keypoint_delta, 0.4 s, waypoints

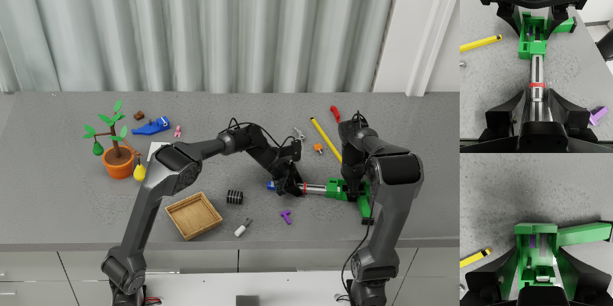R 340 1041 927, 14 99 -1, -13 0 -99, 58. L 188 1041 937, 65 76 -9, -13 -1 -99, 39. Camera 1065, 0 70 71, 100 0 0

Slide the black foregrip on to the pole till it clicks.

R499502499494500462505500541 L443439497490508499491507508
